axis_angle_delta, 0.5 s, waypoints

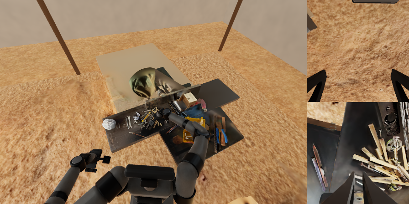R 504 -42 82, 7 -4 -100, 72 69 2, 11. L 125 370 140, 1 0 -100, -100 0 -1, 89. Camera -117 -14 1102, 64 3 -77, 6 -100 1

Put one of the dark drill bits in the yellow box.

right position: 3.8 10.5 -1.1; rotation: -0.09 -0.02 1.00 19.3; gripper: 1.0
left position: 0.0 0.0 0.0
